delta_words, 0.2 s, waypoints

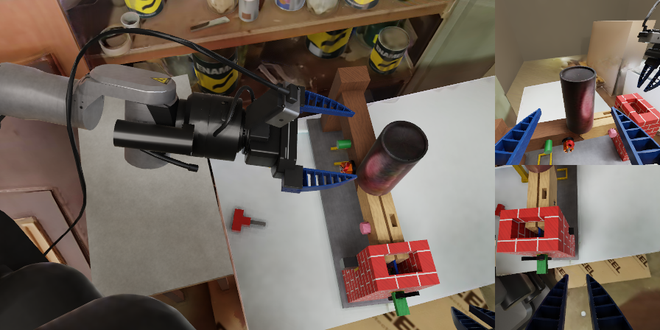R 304 594 36, -16 86 48, 99 12 11, 24. L 139 516 260, 99 14 -8, -8 0 -100, 96. Camera 775, 0 91 41, 100 0 0

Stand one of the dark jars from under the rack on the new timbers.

R down 1 near 1 tipright 1 open 1 L left 19 away 4 ccw 1 open 1
